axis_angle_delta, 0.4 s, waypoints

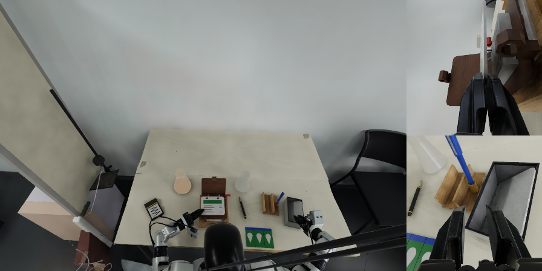R 245 -386 113, 82 29 -49, 16 -94 -30, 20. L 276 67 117, 52 -85 0, 0 0 -100, 3. Camera -116 59 1077, 68 0 -73, -1 -100 -1

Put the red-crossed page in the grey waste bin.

right position: 6.3 15.2 -0.1; rotation: 0.38 0.16 0.91 20.8; gripper: 2.0
left position: 0.0 -0.5 -0.2; rotation: 0.20 -0.01 -0.98 1.1; gripper: 0.0
